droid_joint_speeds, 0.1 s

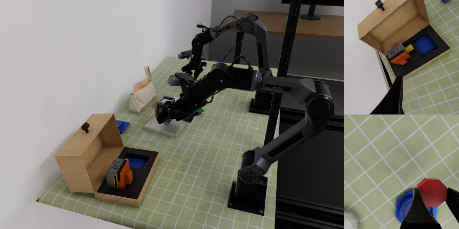R joints -9 107 -69 -13 46 37, 377 -398 68, 20 -18 -96, -64 -77 0, 39. L joints 0 55 -52 0 48 32, 259 307 253, 71 -2 -70, -36 -87 -34, 81. Camera 0 1059 745, 27 -81 -52, -95 -32 0

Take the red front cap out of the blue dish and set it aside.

[-0.23, 0.32, -0.38, 0.04, 0.01, -0.14, 1.00, 0.00, 0.00, 0.00, 0.00, 0.00, 0.00, 0.19]
